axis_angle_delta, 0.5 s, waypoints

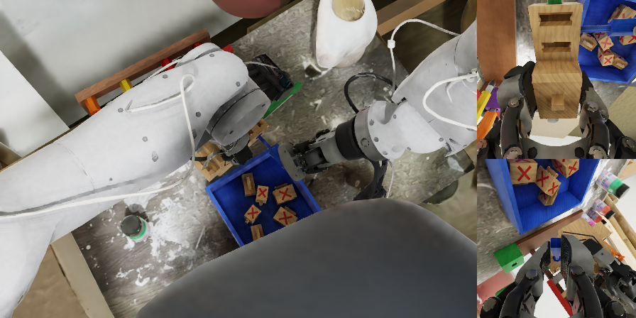R 327 -138 119, 17 67 -72, -26 74 62, 11. L 385 -57 131, -1 -1 -100, -94 -34 1, 45. Camera 181 7 1022, 19 -8 -98, -38 -92 0

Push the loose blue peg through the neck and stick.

right position: 1.2 0.4 0.1; rotation: 0.61 -0.51 -0.60 0.4; gripper: 0.0
left position: 0.0 0.0 0.0; rotation: 0.47 0.71 -0.53 0.1; gripper: 0.0
